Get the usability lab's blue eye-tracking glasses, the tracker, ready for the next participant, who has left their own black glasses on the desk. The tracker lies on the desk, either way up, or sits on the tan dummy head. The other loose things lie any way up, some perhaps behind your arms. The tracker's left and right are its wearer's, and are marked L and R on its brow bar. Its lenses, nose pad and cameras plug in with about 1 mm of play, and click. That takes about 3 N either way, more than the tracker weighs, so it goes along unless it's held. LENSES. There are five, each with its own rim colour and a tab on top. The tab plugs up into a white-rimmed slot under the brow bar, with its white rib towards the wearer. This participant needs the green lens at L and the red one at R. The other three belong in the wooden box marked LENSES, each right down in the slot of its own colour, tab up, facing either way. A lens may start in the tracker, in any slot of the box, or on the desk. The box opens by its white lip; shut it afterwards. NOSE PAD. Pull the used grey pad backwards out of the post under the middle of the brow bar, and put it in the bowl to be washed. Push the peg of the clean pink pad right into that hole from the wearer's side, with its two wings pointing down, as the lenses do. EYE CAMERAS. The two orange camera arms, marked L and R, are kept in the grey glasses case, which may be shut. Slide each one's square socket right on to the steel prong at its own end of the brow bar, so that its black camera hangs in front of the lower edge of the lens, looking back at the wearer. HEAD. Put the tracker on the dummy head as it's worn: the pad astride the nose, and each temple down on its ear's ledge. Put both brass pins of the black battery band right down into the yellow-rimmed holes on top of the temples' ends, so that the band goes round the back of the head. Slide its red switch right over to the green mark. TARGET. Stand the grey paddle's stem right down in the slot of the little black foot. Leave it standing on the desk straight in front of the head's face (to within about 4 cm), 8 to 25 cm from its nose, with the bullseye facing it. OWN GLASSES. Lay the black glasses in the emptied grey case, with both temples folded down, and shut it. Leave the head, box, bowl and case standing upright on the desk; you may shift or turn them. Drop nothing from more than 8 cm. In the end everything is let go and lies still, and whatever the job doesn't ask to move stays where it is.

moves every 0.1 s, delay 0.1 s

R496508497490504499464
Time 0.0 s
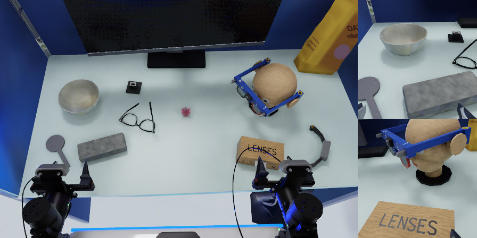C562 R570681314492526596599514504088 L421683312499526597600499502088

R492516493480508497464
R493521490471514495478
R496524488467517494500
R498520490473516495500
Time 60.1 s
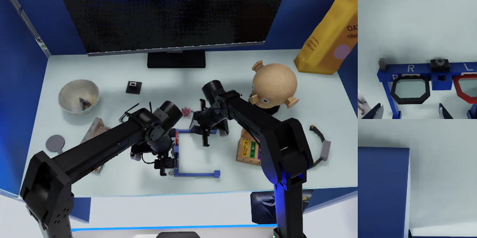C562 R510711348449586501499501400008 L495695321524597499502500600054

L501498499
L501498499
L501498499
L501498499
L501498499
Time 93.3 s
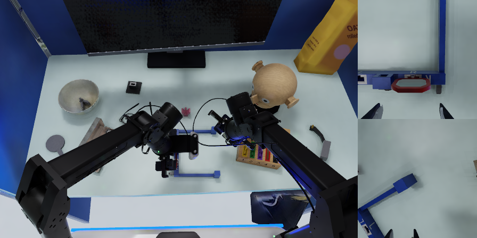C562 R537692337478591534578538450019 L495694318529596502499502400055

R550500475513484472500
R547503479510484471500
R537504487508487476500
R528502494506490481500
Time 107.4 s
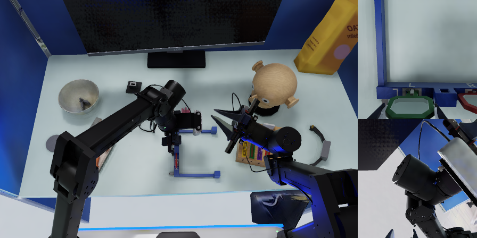C562 R523653336411483543459569441017 L499698337529596501501501400045

L498512499499500502490
L497511499
L496512498498500503490
L495512498498500503490
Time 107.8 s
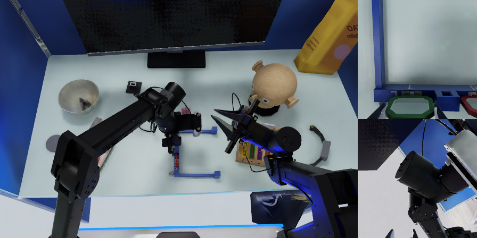C562 R523653336411483543459569441017 L499701337528596501501501400045

L495510498498500503490
L495510498498500503490
L495510498498500503490
L495509498499500503490
L495510498498500503490
L495510498498500503490
L495510498498500503490
L495510498498500503490
L495509498498500503490
L495509498499500503490
L495509498499500503490
L497505499499500502490
L500500500500500500490
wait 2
L500501500500500500514
L499501500500500500510
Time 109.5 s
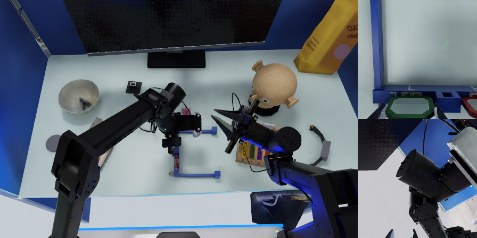C562 R523653336411484543459569441017 L499701337528596501501500400046

L500501500500500500507
hold
hold
hold
R501500502505504492535 L498490501
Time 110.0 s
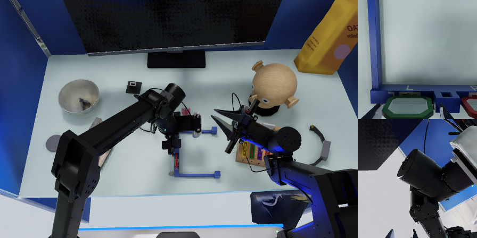C562 R523653336411484543459569441017 L499702337528596500501500400055

R503501505511509483535 L495482500
R508505511517515473521 L493479499
R512509516520518467500 L493478499
R516514517519518462500 L495486499
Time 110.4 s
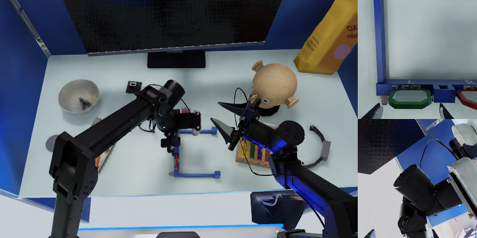C562 R525653338414496552470585457051 L498697337528596501501500400055

R519517517517517459500 L497493498
R524521515512515456500 L498496498
R529522513509513455500 L499496499
R534524508505509453500 L500497499
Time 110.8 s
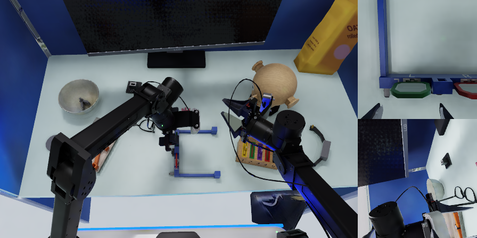C562 R532658344432523569510597477051 L497694337528596500501500400055

R536524505501506452500
R539524498497502452500
R542524493493500452500
R544524487489496453500
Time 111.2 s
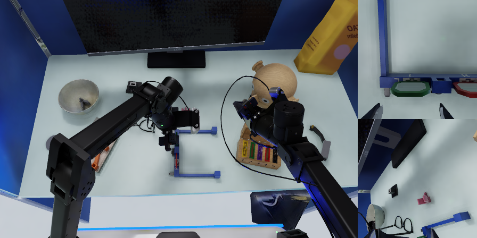C562 R545665346460555574560576476051 L497694337528596500500500400055

R546523484486494454500
R545520480484492457500
R544517478483491460500
R535511481485492469500
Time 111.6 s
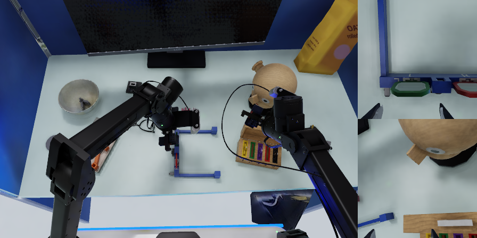C562 R562672340492579561592529473051 L497694337528596500500500400055

R527508484488493476500
R515503491493496487500
R507501495497498494500
R503499498
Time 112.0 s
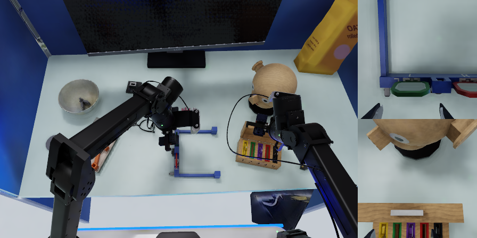C562 R570675336509586551598503478051 L497694337528596500500500400055

R502499499
R502499499
R502499499
R502499499
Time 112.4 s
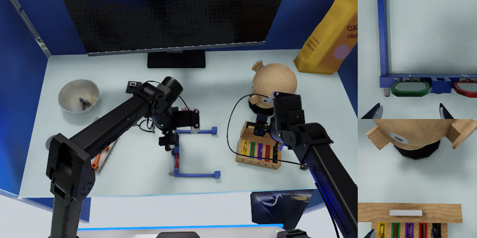C562 R570675336509586550598502479051 L497694337528596500500500400055

R501498499
hold
hold
hold
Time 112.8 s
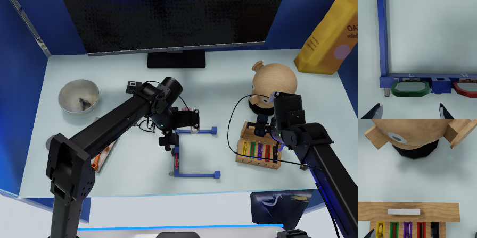C562 R570675336510586550598501479051 L497694337528596500500500400055

hold
R500508506
R501517512499499500500
R502520513
R501518511
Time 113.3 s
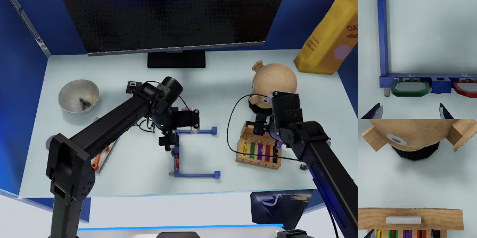C562 R571678338510586549598500479051 L497694337528596500500500400055

R499510507
R498505504
R498503501
R498503501
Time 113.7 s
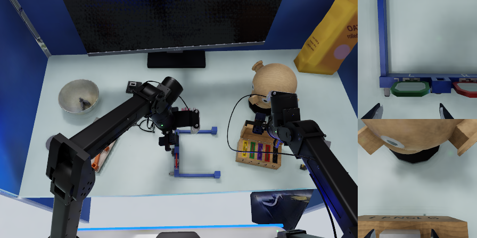C562 R571681340511586550598500479051 L497694337528596500500500400055

R498503500499500501495
R498503500499500501495
R498502500500500501495
R499501500500500501495
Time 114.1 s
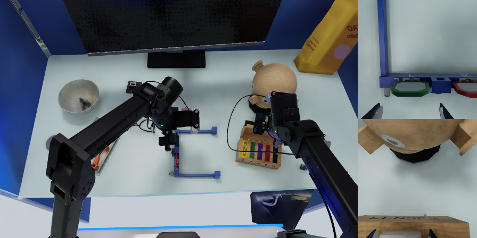C562 R571682340510586549598500480047 L497694337528596500500500400055

R499501500500500501495
R500500500500500500495
R500500500500500500495
R500500500500500500495
